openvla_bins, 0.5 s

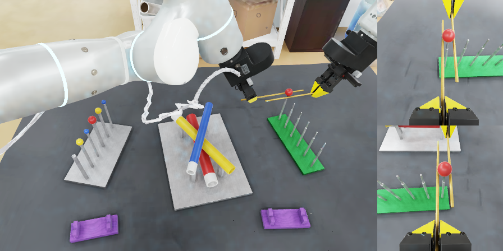R 348 -89 718, -45 66 60, -21 -73 65, 3. L 166 -73 704, 47 50 73, 21 74 -64, 4. Camera 592, -1 -66 -75

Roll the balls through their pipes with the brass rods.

130 134 126 128 128 128 0 127 124 133 128 128 128 0
